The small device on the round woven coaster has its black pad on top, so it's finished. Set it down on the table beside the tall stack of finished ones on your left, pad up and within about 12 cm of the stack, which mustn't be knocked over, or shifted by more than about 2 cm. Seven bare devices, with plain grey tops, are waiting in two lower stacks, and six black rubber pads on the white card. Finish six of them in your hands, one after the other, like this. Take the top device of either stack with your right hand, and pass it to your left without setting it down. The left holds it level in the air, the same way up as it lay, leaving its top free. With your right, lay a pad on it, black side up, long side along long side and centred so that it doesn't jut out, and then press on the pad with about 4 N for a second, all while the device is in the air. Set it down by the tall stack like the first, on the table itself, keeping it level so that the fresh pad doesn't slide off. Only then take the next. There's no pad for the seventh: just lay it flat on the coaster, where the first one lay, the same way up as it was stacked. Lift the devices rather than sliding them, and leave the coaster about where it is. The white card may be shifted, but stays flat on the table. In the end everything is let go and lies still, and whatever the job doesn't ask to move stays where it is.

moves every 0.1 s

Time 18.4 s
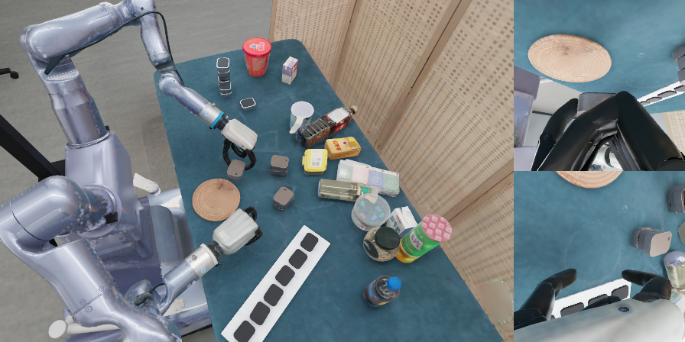C557 R493694327531589535560454565051e452628251 L483695379482574435596500473046e422609450

R518504478508517508500 L505500500499486501490
R518504477507518508500 L506500499499486500490
R517503478507518508500 L506500499500486500490
R516504479508517508500 L505500499500487500490
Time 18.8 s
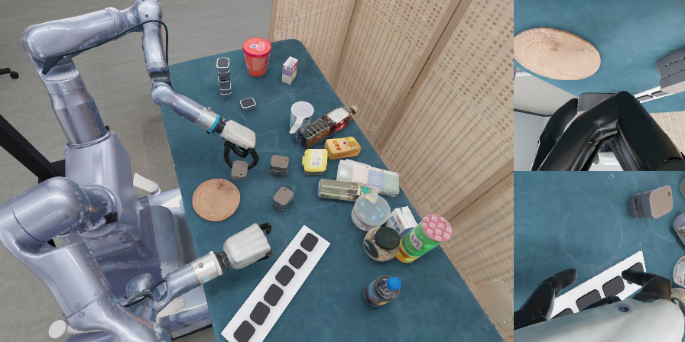C557 R501695318530588537578455543052e448630250 L485695379495573432600500492046e426612445

R519505480508517508500 L506500500500487500490
R520506482508517508500 L506500499500487500490
R521507487509517508500 L506499498500487499490
R521510490508517508500 L506499498500487499490
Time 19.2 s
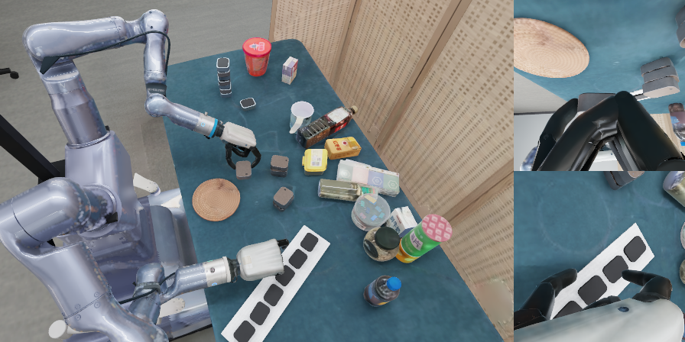C557 R510697311531586540590460517052e447633251 L488695379508574433599500511046e430617439

R522512496508517509500 L506499499500486500490
R522513502509516509500 L506499499500486500490
R521513507509516508500 L506499500500487500490
R520515510508516508500 L506499499500487500490
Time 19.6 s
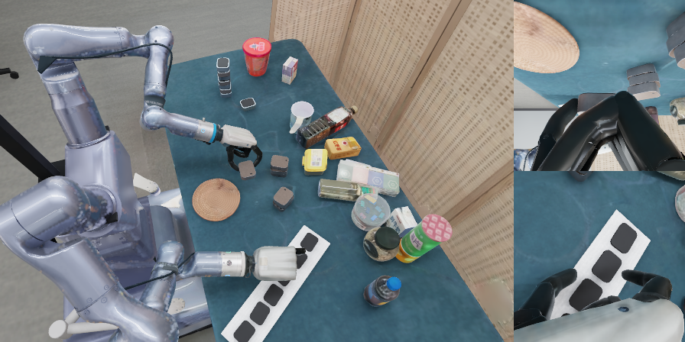C557 R520701312531585543595469491052e449639258 L490695379520574435595500530046e433624431

R519514514509517508500 L506499499500487499490
R518514514509517508500 L505500499500487499490
R517515515509516508500 L506500500500487500490
R517515514508516508500 L506499499500487500490e507506475
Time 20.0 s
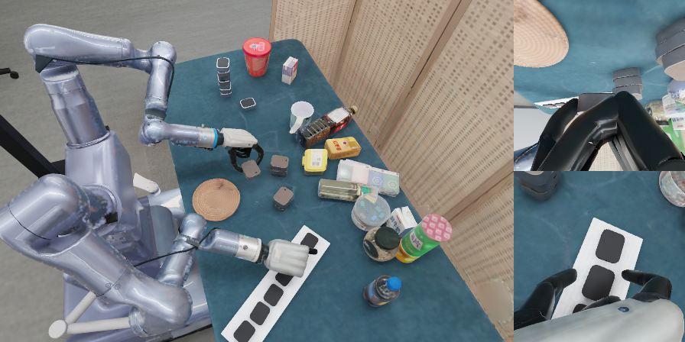C557 R528706317533583545592482466052e453646270 L492696379533573440588500548046e434629422

R510509510505510505500 L503499498500492500490e506501483
R507508509504508505500 L502499498500494500490
R509509507504509505500 L504499500500493499490
R509508510505509505500 L504499499499493499490
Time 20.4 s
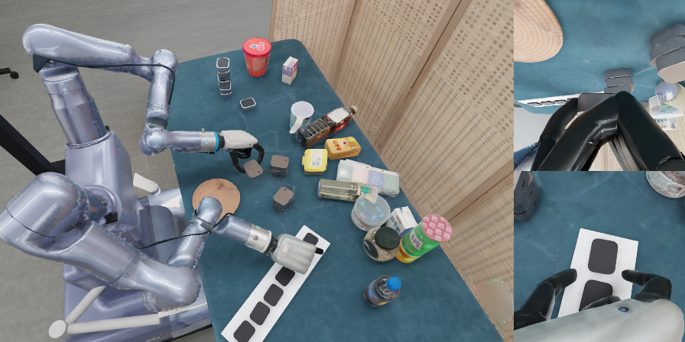C557 R532709320534582546588489454052e455648278 L493695379538574444583500556046e436630417

R506507507504506504500e511496517 L502499499500495500490
R504507505503505503500e511495513 L502499499500495500490e505496488
R504507502501505502500 L502499499500496500490e505495488
R503507502502505502500 L502500499500496500490
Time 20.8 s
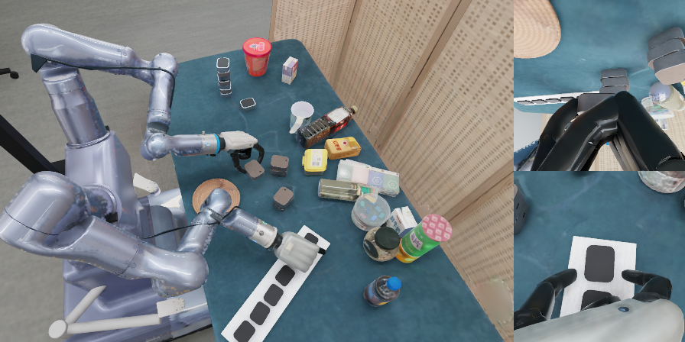C557 R535711322535581546584495445052e459647285 L494695379542574447578500562046e437630412

R501507504503504503500 L502500500500496499490
R502507503503504503500 L502499498500496500490
R502507504502504503500e508494512 L503499499500496500490
R501505503501503502500e509493509 L502499499e505493492
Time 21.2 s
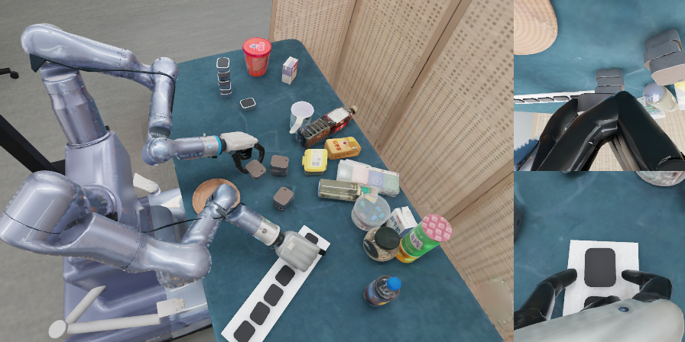C557 R536714323535581547580500441052e460647289 L495695379545573449575500566046e437631409

Le504492495
R500501498
hold
hold
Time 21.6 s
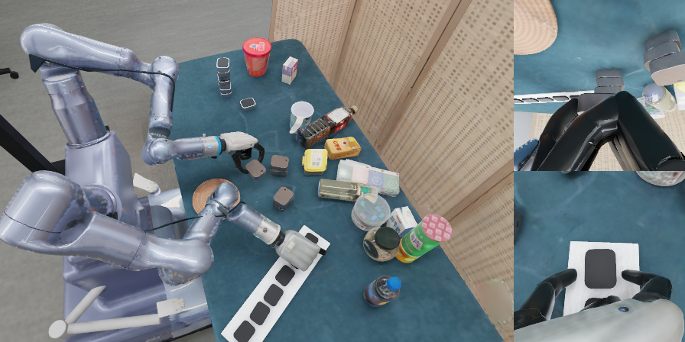C557 R536714324535581547580500440052e461646290 L495695379545573450574500567046e438629408

hold
hold
R500503499
R500506500
R499508501
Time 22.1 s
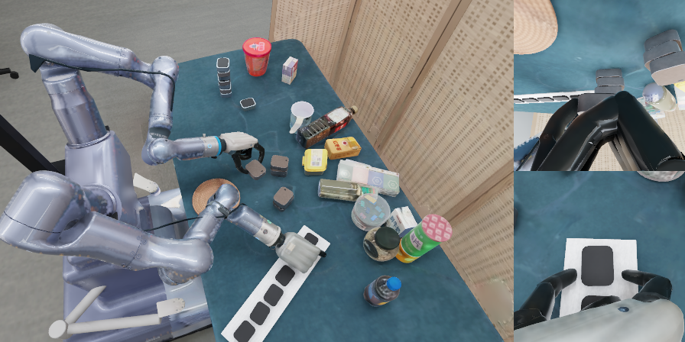C557 R536715323536581546580500439052e461646290 L495695379545573449574500567046e439628408

R499506503
R499503502e504496501 Le503494497
R499501503e504496501 Le503494497
R500500501
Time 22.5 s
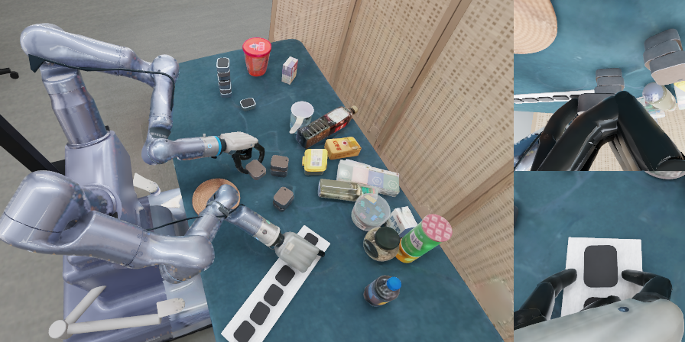C557 R536717324535581547580500440052e461645291 L495695379545573449575500567046e439627407

hold
hold
hold
hold
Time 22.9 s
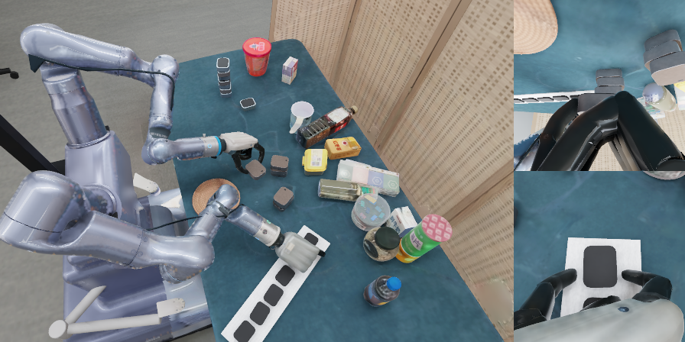C557 R536716324535581547580500440052e461645291 L495695379545573449574500567046e439627407

hold
R502501502
R503503504
R503504507
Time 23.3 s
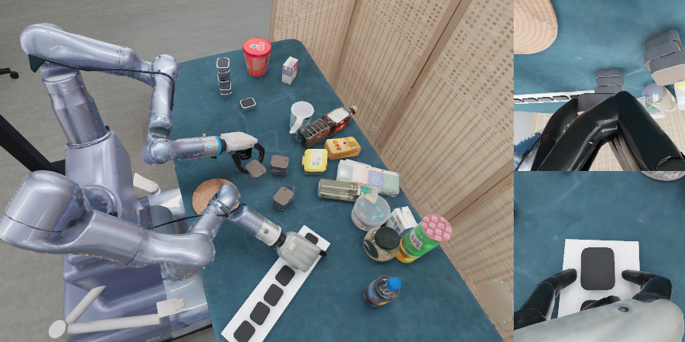C557 R537717324536581546580499440052e462645293 L495695379545573449574500567046e439627407

R502504506
R500503504
R499504502e505495503
R499504502e505494503
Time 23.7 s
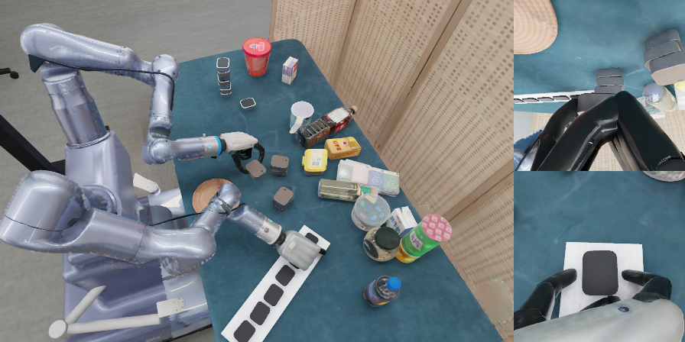C557 R537718325536581547580499440052e462645295 L495695379545573449574500567046e439627407

R500500500
R500500500
hold
hold
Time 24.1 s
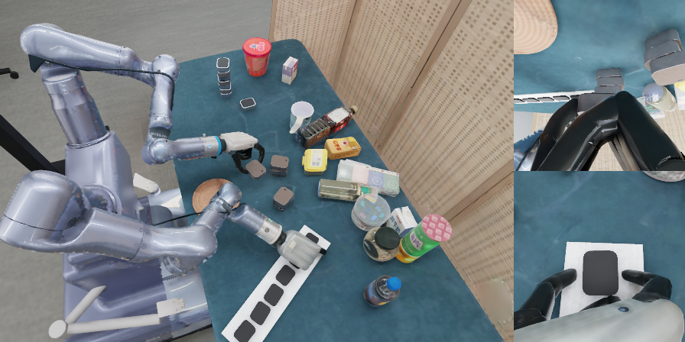C557 R537718325535581547580500440052e463644295 L495695379545573449574500567046e439627407

hold
R500500500500500500470
R500500500500500500470
R499500500500500500486
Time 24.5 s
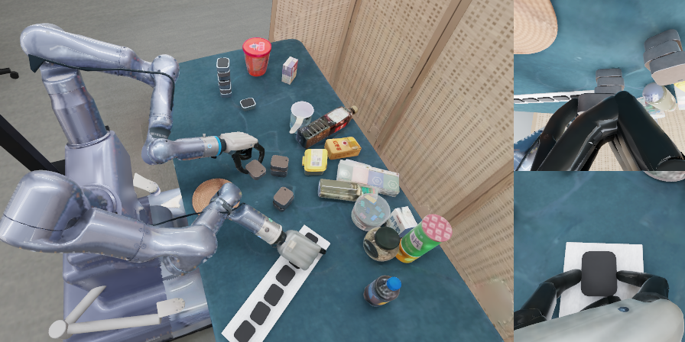C557 R537718325535581547580500440039e463644295 L495695379545573449574500567046e439627407

R500501500500500500493
R499491501500500500493
R498480502500500500493
R496475506500493499490e512483483
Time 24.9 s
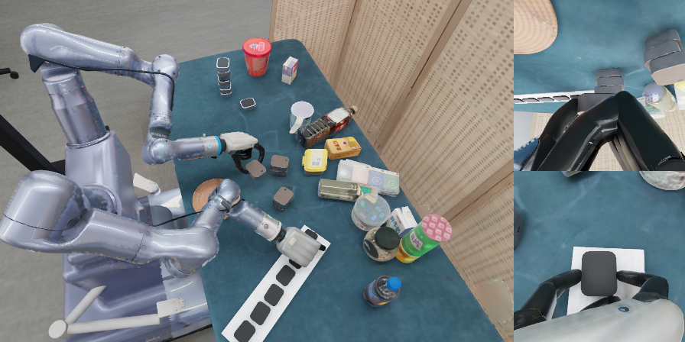C557 R536713327534581548582500442039e465642292 L495695379545573449574500567046e439627407

R493476508500487499490e512481475
R489479510499483500490
R489480512500482499490
R488482515500481499490
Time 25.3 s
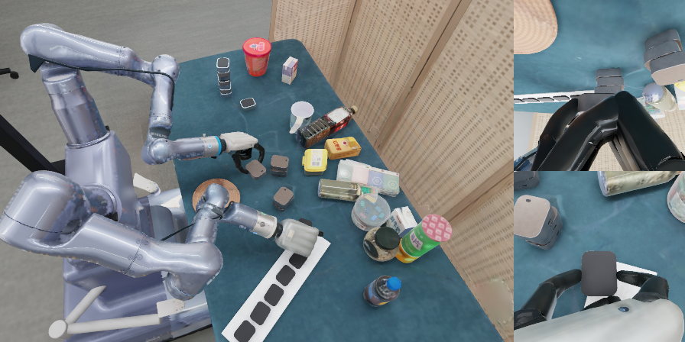C557 R532705333522581555593500464039e468634282 L495695379545573449574500567046e439627407

R487483516500480500490
R487484518500480500490
R487485517500481499490
R486486519500481499490
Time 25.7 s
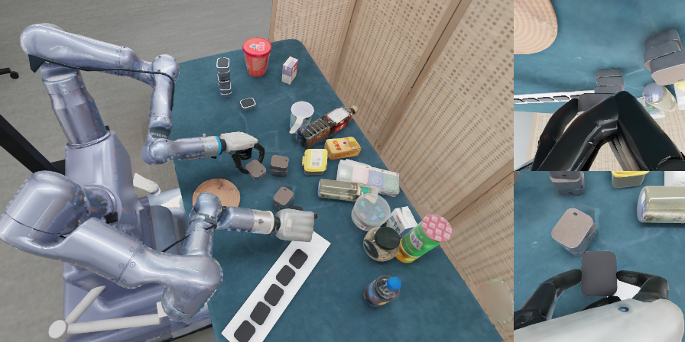C557 R526699340506581559600500491039e470626273 L495695379545573449574500567046e439627407

R485487519500480500490
R485487519500480500490
R485488519500480500490
R484488520500480500490
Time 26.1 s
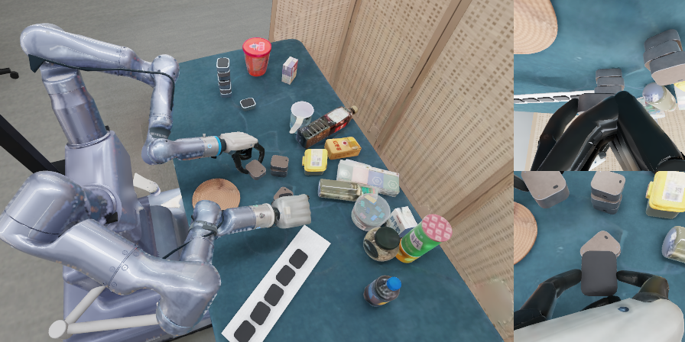C557 R520694349489581558598500519039e470618268 L495695379545573449574500567046e439627407

R484488520500480500490
R484489520500480500490
R484489521500480499490
R484490521500480499490
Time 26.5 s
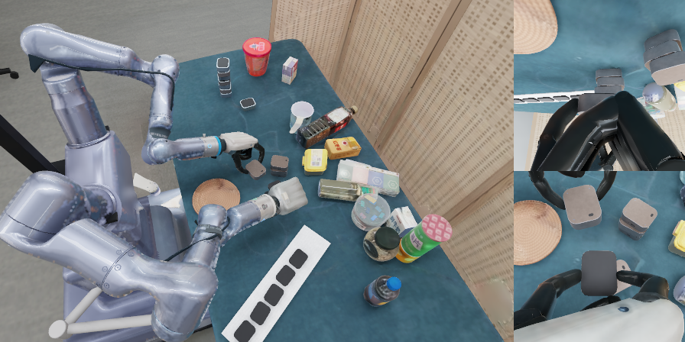C557 R513690357473581552589500546039e471612266 L495695379545573449574500567046e439627407

R483492522500480500490
R483494522500483500490
R481496523500485499490
R482499522500492500490
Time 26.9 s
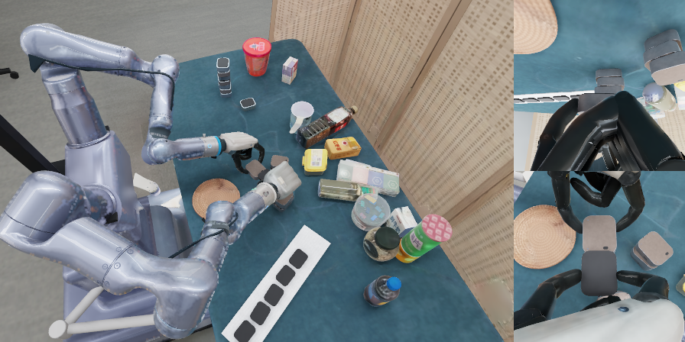C557 R506688365463581545577500564039e472610268 L495695379545573449574500567046e439627407

R483501520e508498517
R486501516
R492501510
R494502508
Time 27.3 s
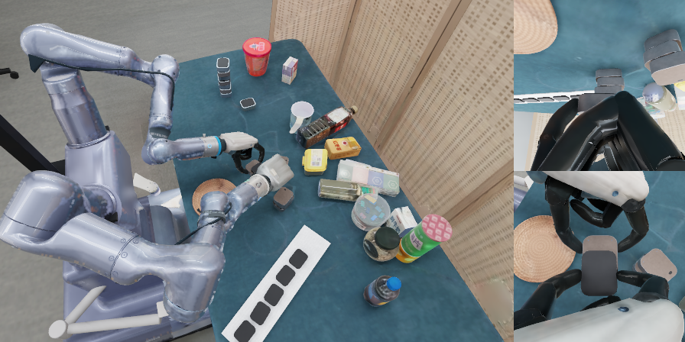C557 R502688371462581545576500565039e474610273 L495695379545573449574500567046e439627407

R493502508
R491502508
R493502507
R495501506
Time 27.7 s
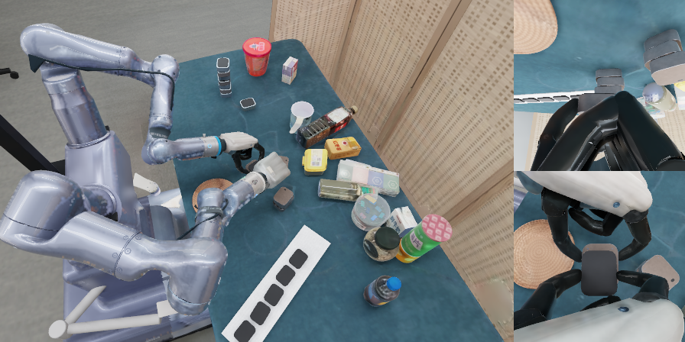C557 R500689373462581545576500565039e475611275 L495695379545573449574500567046e439627407

R495502506
R494503506
R495504505
R497502503
